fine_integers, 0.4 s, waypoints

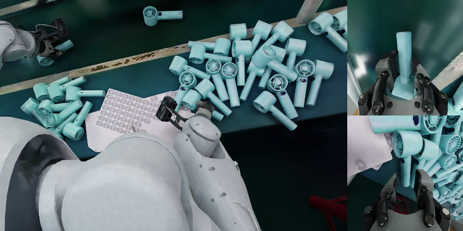R 192 -326 78, 51 -6 -86, 66 -61 44, 34. L 570 191 41, 39 -7 -92, -89 -29 -36, 25. Camera 12 -343 800, 24 14 -96, -15 -97 -18
19202,-32643,7806,25029,12084,6399,3361,56966,19145,4065,-23216,17520,-5449,2510

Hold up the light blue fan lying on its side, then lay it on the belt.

19351,-32710,7571,25011,12080,6403,3444,56898,19356,3957,-23209,17504,-5360,972
